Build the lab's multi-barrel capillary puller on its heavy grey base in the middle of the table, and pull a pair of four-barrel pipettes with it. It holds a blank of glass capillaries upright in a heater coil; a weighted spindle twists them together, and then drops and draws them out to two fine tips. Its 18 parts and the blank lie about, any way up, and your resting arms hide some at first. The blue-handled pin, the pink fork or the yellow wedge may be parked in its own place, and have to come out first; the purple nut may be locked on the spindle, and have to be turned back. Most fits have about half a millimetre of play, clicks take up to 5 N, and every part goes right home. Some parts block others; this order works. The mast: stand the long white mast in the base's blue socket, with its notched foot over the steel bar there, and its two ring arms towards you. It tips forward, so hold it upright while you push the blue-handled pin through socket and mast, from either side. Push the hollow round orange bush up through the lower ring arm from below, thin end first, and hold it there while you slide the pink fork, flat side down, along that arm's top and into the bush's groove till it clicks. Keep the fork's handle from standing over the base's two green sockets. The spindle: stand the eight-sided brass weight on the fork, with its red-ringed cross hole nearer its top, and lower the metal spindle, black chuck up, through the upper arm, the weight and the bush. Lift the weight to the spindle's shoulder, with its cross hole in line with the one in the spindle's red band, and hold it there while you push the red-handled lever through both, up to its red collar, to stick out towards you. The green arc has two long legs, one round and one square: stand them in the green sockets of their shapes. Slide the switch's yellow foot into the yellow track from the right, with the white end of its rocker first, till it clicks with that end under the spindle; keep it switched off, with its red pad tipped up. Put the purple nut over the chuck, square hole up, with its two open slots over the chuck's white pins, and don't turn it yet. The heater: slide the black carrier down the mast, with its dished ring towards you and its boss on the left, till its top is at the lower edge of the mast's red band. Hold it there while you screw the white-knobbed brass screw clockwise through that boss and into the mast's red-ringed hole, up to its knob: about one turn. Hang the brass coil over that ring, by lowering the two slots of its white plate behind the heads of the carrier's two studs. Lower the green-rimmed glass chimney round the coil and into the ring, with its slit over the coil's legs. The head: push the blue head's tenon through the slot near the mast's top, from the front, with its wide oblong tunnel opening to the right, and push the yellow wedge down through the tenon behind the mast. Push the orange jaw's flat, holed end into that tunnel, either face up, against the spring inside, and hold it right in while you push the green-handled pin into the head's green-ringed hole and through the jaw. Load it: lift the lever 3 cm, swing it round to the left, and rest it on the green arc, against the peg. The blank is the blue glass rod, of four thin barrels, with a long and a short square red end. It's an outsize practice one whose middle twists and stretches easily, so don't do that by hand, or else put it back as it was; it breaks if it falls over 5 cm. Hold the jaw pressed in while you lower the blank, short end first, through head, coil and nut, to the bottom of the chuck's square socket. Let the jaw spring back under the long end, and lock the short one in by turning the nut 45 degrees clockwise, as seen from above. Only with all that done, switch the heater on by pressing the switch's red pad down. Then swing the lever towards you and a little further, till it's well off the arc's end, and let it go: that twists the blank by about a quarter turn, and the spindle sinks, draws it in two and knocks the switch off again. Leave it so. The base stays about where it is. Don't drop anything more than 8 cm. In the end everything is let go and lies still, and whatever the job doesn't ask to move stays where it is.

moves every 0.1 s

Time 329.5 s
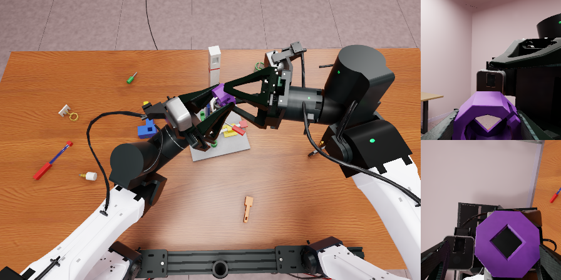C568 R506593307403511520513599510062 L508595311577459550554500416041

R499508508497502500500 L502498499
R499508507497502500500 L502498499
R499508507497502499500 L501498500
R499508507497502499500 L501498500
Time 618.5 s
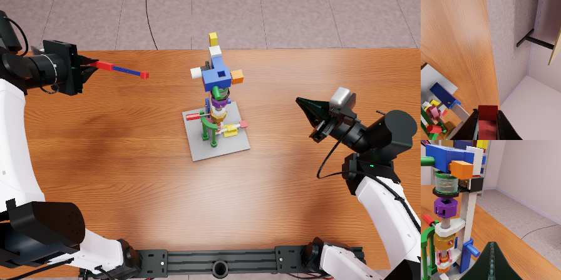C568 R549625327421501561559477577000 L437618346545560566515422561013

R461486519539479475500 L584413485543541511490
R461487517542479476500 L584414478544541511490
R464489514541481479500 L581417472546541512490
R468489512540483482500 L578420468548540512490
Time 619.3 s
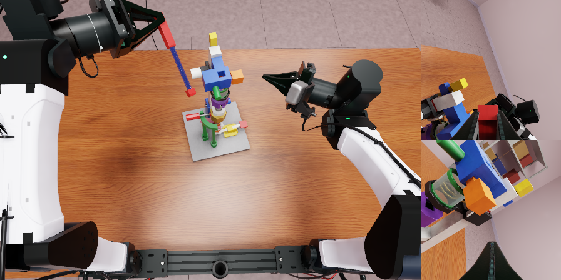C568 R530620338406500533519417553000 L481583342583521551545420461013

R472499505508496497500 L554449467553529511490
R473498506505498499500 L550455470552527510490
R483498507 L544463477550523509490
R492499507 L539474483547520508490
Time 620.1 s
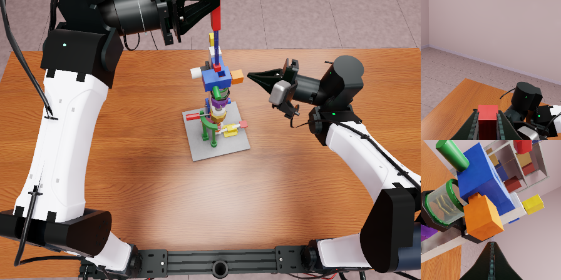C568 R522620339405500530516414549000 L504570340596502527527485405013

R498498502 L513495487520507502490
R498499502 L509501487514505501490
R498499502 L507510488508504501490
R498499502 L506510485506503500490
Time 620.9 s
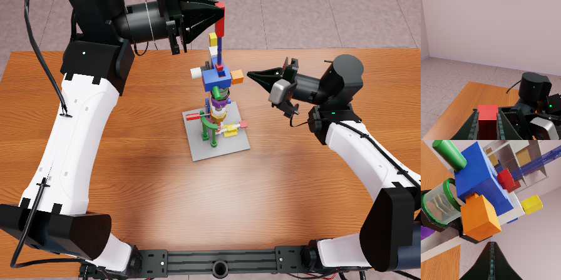C568 R522620340405500531516414548000 L506577341597501524524495403013

L505488482505503500490
L505489482505503500490
L505489482505503500490
L505489482505503500490
L505488482505503500490
L505488482505503500490
L504489484505502500490
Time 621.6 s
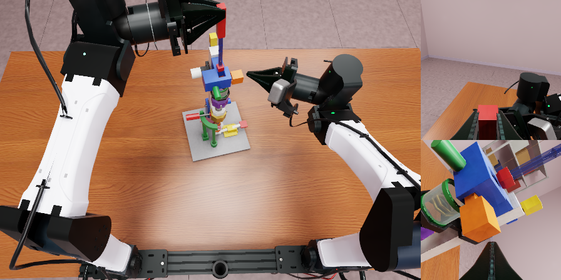C568 R522620340405500531516414548000 L506576340597501523523496403013

L503489486504502500490
L503489486505502500490
L503489486505502500490
L503489487504502500490
L503489487504502500490
L503488487504502500490
L503488487504502500490
L503488487504502500490
L503488487504502500490
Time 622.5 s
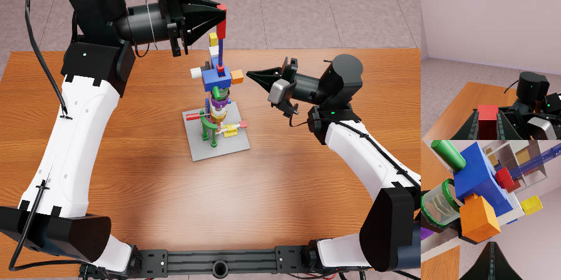C568 R522620340405500531516414548000 L506577340597501523523496403013

L503488487504502500490
L502489488504502500490
L501489489504501499490
L501489490504501499490
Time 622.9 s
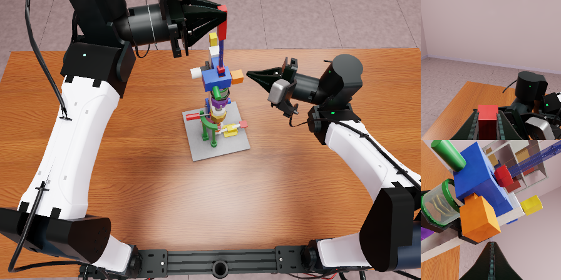C568 R522620340405500531516414548000 L507576339597501523523497403013

L501489490504501499490
L501490491503501500490
L501491491503501500490
L501490491503501500490
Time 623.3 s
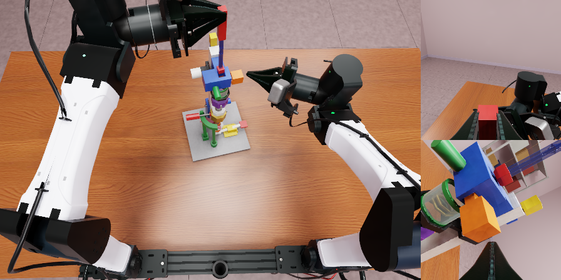C568 R522620340405500531516414548000 L507577339597501523523496403013

L501489491504501499490
L501489491504501499490
R498502500 L502487488505501500490
R496503499502500500500 L502486484506501500490
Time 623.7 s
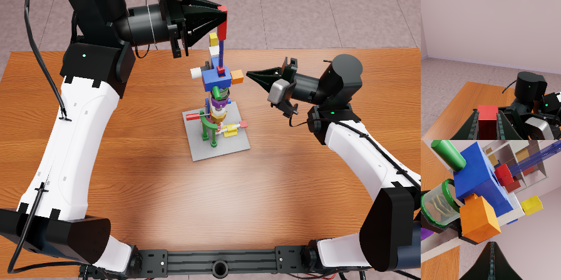C568 R521619340405499530516414548000 L507576339597501523523496403013

R494503498 L502486485506501500490
R494504497 L501488487505501500490
R492506495498498500500 L501494491503501500490
R491506493498497500500 L501498494
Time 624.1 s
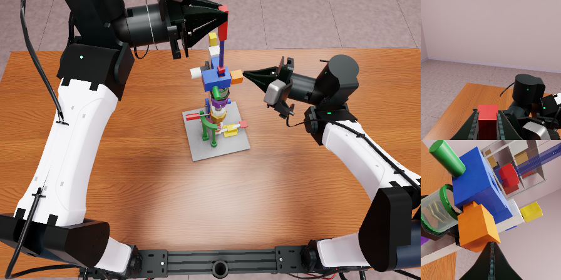C568 R519619339405498530516412546000 L507575337598501522522498403013

R490506492498496500500 L502499496
R489506491498496500500 L502500496501501500490
R489506490498496500500 L502499497
R490507490498495500500 L502500498
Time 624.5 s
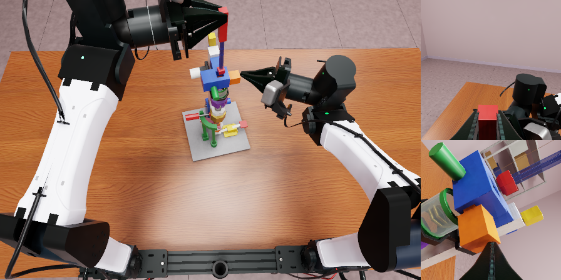C568 R518619339404498529516412545000 L507576337598501522522498403013

R491507490497495499500 L502500497
R491507490497495499500 L502499497
R493507492497497500500 L502499497
R495506494498498500500 L502498497
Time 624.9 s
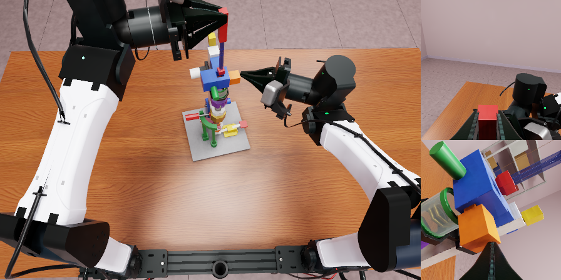C568 R518619339404498530516412545000 L507576337598501522522497403013

R495506494497498500500 L502498497
R495506494497497500500 L502498497
R495506493497497500500 L502498497
R495506493497497500500 L502498497
R495506493497497500500 L501499497
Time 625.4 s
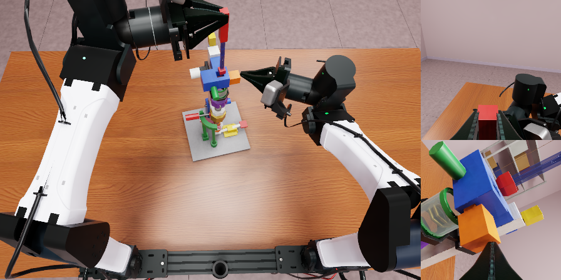C568 R518619339404498530516412545000 L507576337598501522522498402013

R495506493497497500500 L500499498
R495506493497497500500 L500499498
R495506494497497500500 L500498498
R495506494497498500500 L500498498
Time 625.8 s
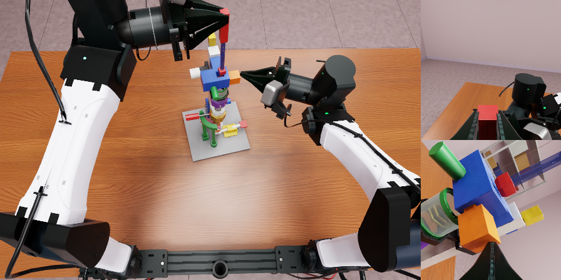C568 R518619339404498530516412545000 L507576337598501522522498402013

R496506494498498500500 L500498498
R496506495 L500498498
R496506495498498500500 L500497498
R496506495498498500500 L500498498
R496506494498498499500 L500498498
R496506494498498499500 L500498498
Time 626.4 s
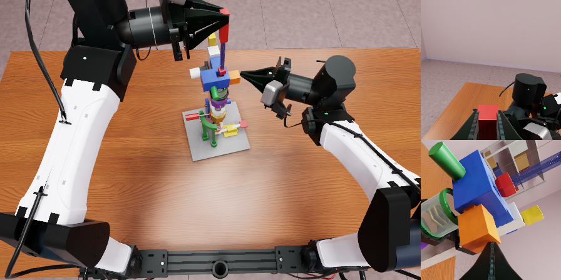C568 R518619339405498530516412546000 L507576337598501521521498402013

R496506494 L500498498
R496505494 L500498498
R496505494 L500498498
R496505494 L500498498
R496505494 L500498498
R496505494 L500498499
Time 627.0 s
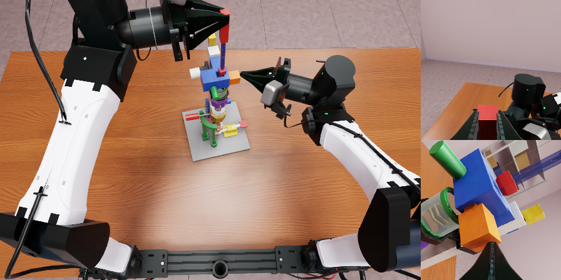C568 R518619339405498530516413546000 L508576337598501521521499402013

R496505494 L499498499
R496505494
R496505494
R494504492498497500500 L497499500
R493504491498496500500 L494499500
R492504490498496500500 L494499501
R491504490498496500500 L495500501
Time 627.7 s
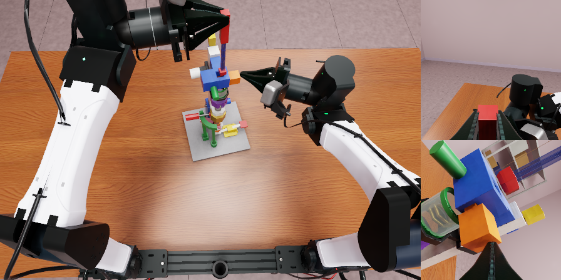C568 R518619339405498530516412546000 L508576336598501520520499402013

R493504492498497500500 L497500501
R495504493498498500500 L498500501
R495504493 L497500502
R495504493 L497500502
R494503493 L497501503
R494503493 L497501503
R494503493 L497501503
R495503493 L497501503
R495503493 L497501502
R495503493 L497500502
R495503493 L497500503
R494503493 L497500503
R495503493 L497500503
R495503493 L497500503
R494503493 L497500503
R495503493 L497500503
R495503493 L498500502
R495503493 L498500502
R495503493 L498500502
R494503493 L498500502
R495503493 L498500502
R495503493 L498500502
R495503493 L498500502
R495503493 L498500502
R495503493 L498500502
R495503493 L498500502
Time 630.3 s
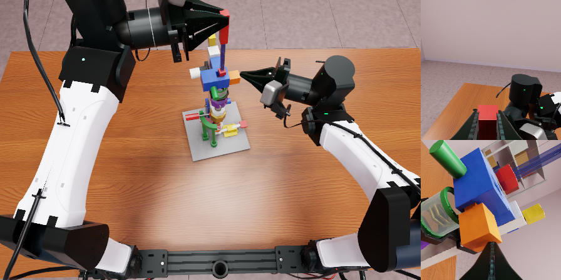C568 R518619339405498530516413546000 L507576336598501520520499402013

R494503493
R494503493
R495503493
R495503493
R495503493 L499501501
R495503493 L498501502
R495503493 L499503502
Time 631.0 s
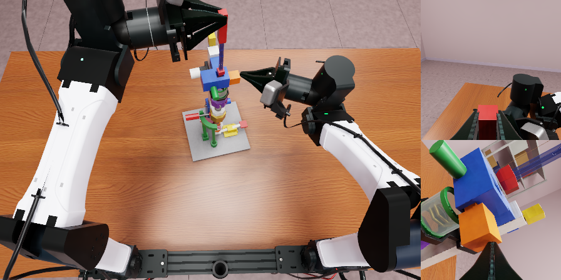C568 R518619339405498530516413546000 L507576336598501521521499402013

R494503493 L500505502
R495503493 L501508502499501500490
R495503493 L501512502
R495503493 L501513501
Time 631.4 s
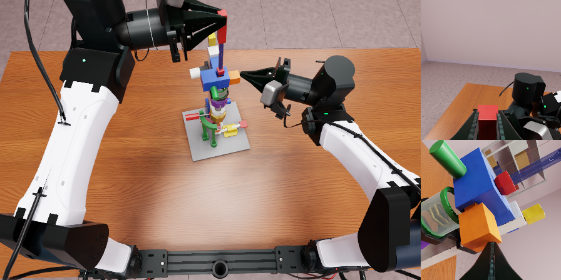C568 R518619339405498530516413546000 L506577336598500521521501402013

R494503493 L501513500
R494503493 L501512501497501501490
R495503493 L501515502496501501490
R495503493499497500500 L501517503496501501490
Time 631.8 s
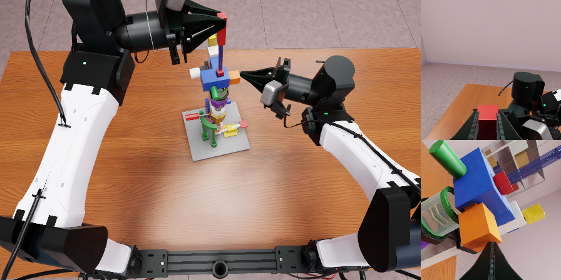C568 R518619339405498530516413546000 L506578336598500521521501402013

R494503493499497500500 L501518503496501501490
R494503493499497500500 L502517502
R495503493499497500500 L502515501
R495503493499497500500 L501513500
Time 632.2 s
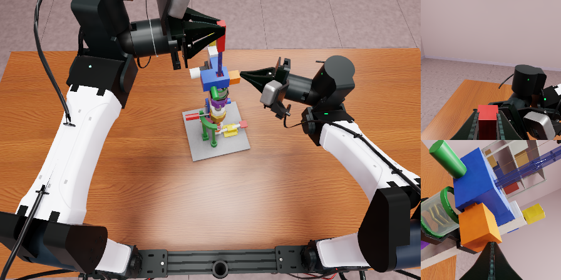C568 R518619339405498530516413546000 L506583337598501520520498402013

R494503493498497500500 L501511499
R495503493499497500500 L501509498
R495503493499497500500 L501508498
R495503493499497500500 L501508498
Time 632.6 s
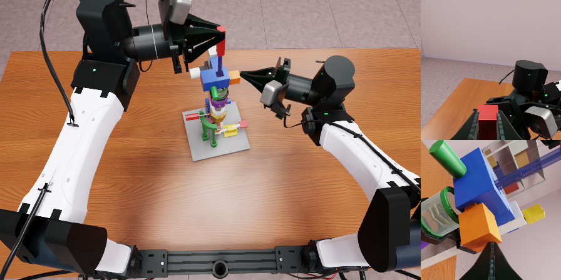C568 R518619339405498530516413546000 L506585337598501520520498402013

R495503493499497500500 L500509498
R494504493498497500500 L500507497
R494503492498497500500 L501508498
R495503493499497500500 L501508498
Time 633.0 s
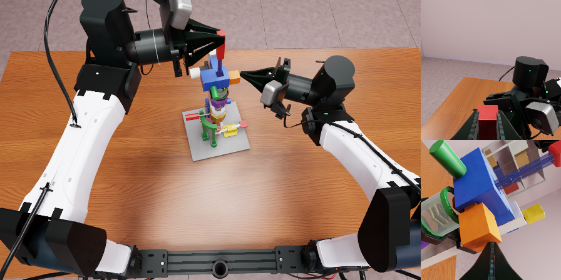C568 R518619339405498530516413546000 L506588337598501520520498402013

R495503493499497500500 L500508497
R495503493499497500500 L500508497
R494503493499497500500 L501508497
R494503493498497500500 L501508498
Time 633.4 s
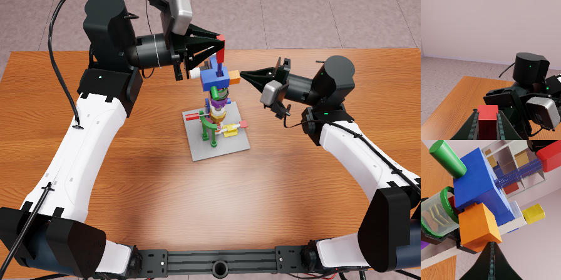C568 R518619339405498530516413546000 L506590337598501520520498402013

R495503493498497500500 L500508498
R495503493499497500500 L500509498
R495503493499497500500 L500508497
R495503493499497500500 L501508497
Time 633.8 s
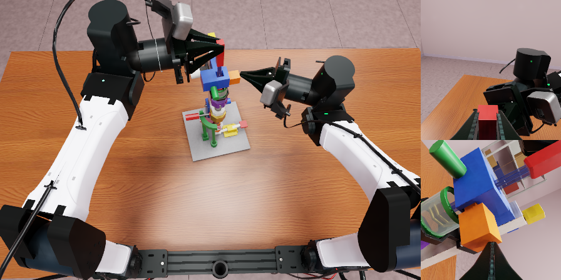C568 R518619339405498530516413546000 L506593337598501520520498402013

R494504493498497500500 L500508497
R495504493498497500500 L500508497
R495503493499497500500 L500508497501500500490
R494503493499497500500 L500509498
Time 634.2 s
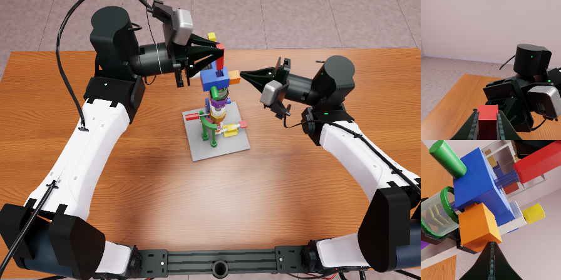C568 R518619339405498530516413546000 L506596337598501520520499402013

R494503493498497500500 L500506498
R495503493499497500500 L500506498
R495503493499497500500 L500505498
R495503493499497500500 L500505498
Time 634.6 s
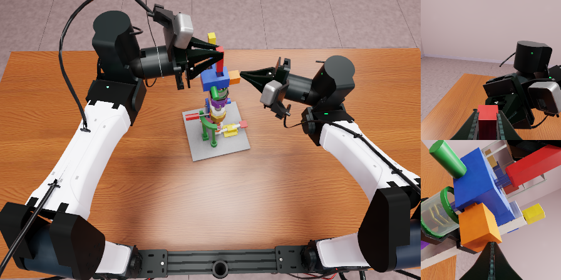C568 R518619339405498530516413546000 L506597337598501520520499402013

R495503493499497500500 L500503498
R495503493499497500500 L500501498
R494503493498497500500 L500501498
R495503493499497500500 L500500498
R495503493499497500500 L500500498
R495503493499497500500 L500500498
R495503493499497500500 L500500498
R494503492499497500500 L500501498
R495503493498497500500
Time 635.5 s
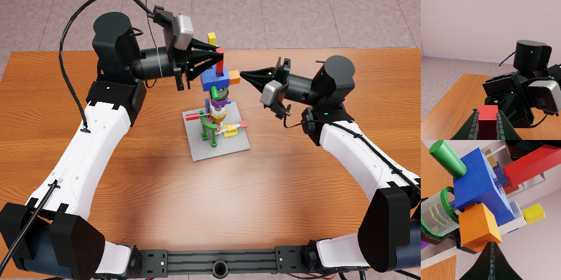C568 R518619339405498530516413546000 L506598336598501520520499402013

R495503493499497500500
R494503493499497500500
R495503493499497500500
R495503493499497500500
R495503493499497500500
R495503493498497500500
R495503493499497500500 L503501499
R495503493499497500500 L506502499500500498490
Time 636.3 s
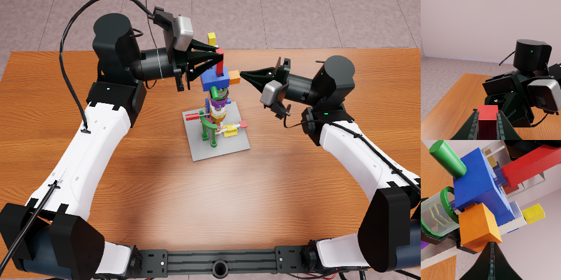C568 R518619339405498530516413546000 L506598336598501520520500402013

R494503493498497500500 L506503499
R495503493499497500500 L505505499
R495503493499497500500 L504505499496500500490
R494503493499497500500 L503503500
